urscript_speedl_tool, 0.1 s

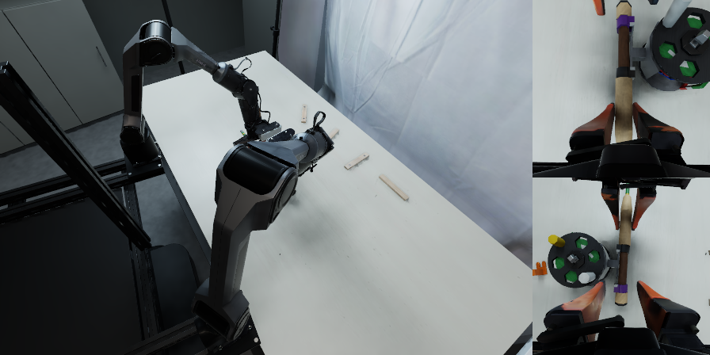R 64 605 480, -23 91 33, 82 0 57, 48. L -8 653 594, 22 91 -35, -85 0 -53, 26. Camera 688, 1 79 61, 100 -1 0

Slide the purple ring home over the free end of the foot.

speedl(in_tool([-0.036, -0.009, 0.044, -0.07, -0.01, 0.16]), a=5) # right
rq_move(131) # right
speedl(in_tool([-0.007, -0.006, -0.003, 0.04, -0.01, -0.03]), a=5) # left
rq_move(255) # left
